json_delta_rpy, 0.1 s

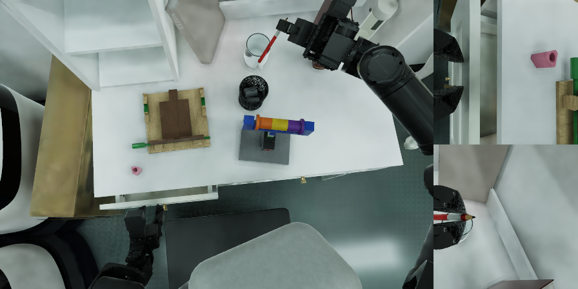R 664 -190 239, 66 18 -73, -22 -88 -43, 10. L 227 257 -52, 62 0 -78, 0 -100 0, 36. Camera 201 41 1003, 20 -2 -98, -10 -99 0

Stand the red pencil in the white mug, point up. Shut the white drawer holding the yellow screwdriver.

{"right": {"position": {"x": 3.5, "y": 4.5, "z": 0.8}, "rotation": {"roll": -2.2, "pitch": -1.6, "yaw": 3.5}, "grip": 0.00}, "left": {"position": {"x": 5.5, "y": -0.2, "z": 0.1}}}
